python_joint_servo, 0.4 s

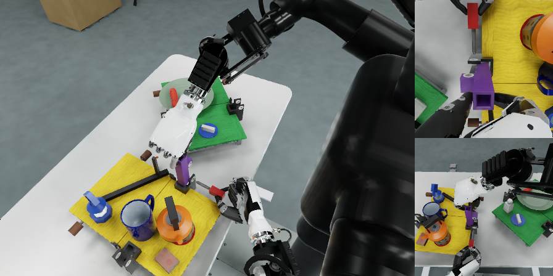R joints 105 -6 -13 71 -98 10 25, 375 92 136, 0 0 -100, 2 100 0, 23, tips -16 120 199, -18 162 214, -29 117 165, -49 121 160, -70 124 156. L joints 11 31 -33 -113 -105 -10 15, 268 76 36, 92 -3 -38, -3 -100 0, 17, tips 20 110 206, 22 159 209, 30 114 157, 51 119 153, 72 124 149. Camera 112 398 697, 33 -55 -77, -86 -51 0
right.servo_j([1.827, -0.104, -0.231, 1.234, -1.715, 0.168, 0.437])
right.gripper.move(0.023)
right.move_thumb(-0.016, 0.120, 0.199)
right.move_index(-0.018, 0.162, 0.214)
right.move_middle(-0.029, 0.117, 0.165)
right.move_ring(-0.049, 0.121, 0.160)
right.move_little(-0.070, 0.124, 0.156)
left.servo_j([0.186, 0.534, -0.568, -1.966, -1.827, -0.175, 0.267])
left.gripper.move(0.017)
left.move_thumb(0.020, 0.110, 0.206)
left.move_index(0.022, 0.159, 0.209)
left.move_middle(0.030, 0.114, 0.157)
left.move_ring(0.051, 0.119, 0.153)
left.move_little(0.072, 0.124, 0.149)

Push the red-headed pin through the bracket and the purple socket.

right.servo_j([1.806, -0.089, -0.240, 1.229, -1.724, 0.156, 0.422])
right.gripper.move(0.000)
left.gripper.move(0.000)
